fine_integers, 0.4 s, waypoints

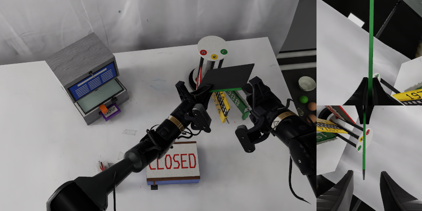R 317 -239 366, 84 14 -52, 43 42 80, 31. L 395 -166 281, 65 -76 5, -43 -42 -80, 4. Camera 3 7 944, 47 -3 -88, -11 -99 -2
31688,-23901,36584,11269,19252,7979,3104,39455,-16572,28063,-13443,16599,-22383,374

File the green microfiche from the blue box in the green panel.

31884,-23890,36121,11270,19345,7865,3188,39525,-16599,28003,-13480,16591,-22375,0
